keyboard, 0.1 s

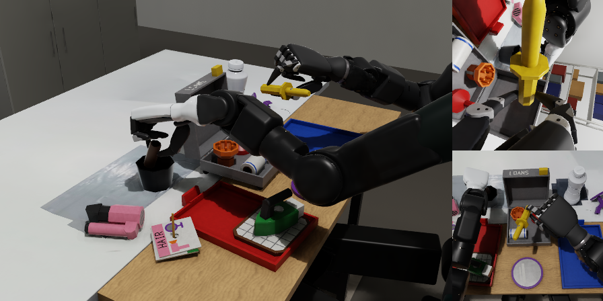R 95 373 968, -87 41 -28, -37 -91 -16, 18, tips 21 72 204, 16 113 201, 3 68 134, -20 76 137, -43 84 138. L -151 491 910, -33 93 17, -80 -37 47, 21, tips 6 90 184, 10 134 180, 20 97 133, 42 104 129, 65 111 125. Camera 578, 0 48 88, 100 -1 0

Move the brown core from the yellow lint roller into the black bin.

R> d2 f2 w1 k4 q1 x10 L> f1 x8
